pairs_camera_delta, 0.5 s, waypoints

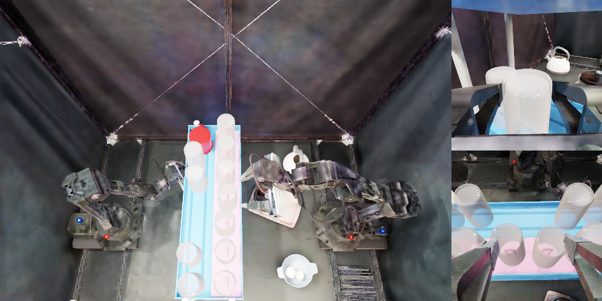R 46 108 703, -81 26 53, -2 -91 42, 63. L -108 72 1135, 85 -45 26, 52 77 -37, 55. Camera 1213, -1 -43 -90

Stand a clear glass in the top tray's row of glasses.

R: position x=+0 y=+0 z=+0 rotation rx=+0.0 ry=+0.0 rz=-0.1 grip=+1 | L: position x=-116 y=-1 z=-94 rotation rx=+0.2 ry=-1.6 rz=-4.7 grip=-13
